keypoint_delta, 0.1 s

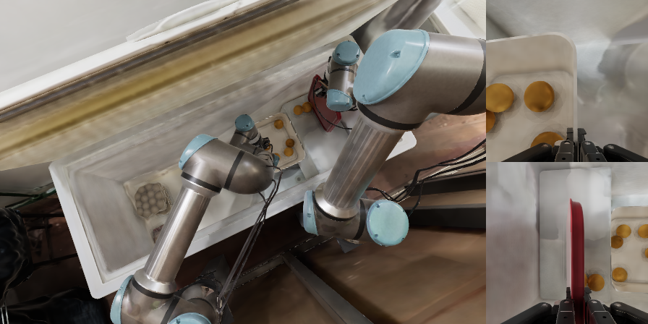R 341 1016 474, 11 99 4, -90 11 -42, 12. L 92 1334 310, 28 94 -17, -90 20 -40, 6. Camera 1551, 0 98 19, 100 0 0

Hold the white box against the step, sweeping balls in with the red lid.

R485497493483502493504498503 L497503505503500502492502498
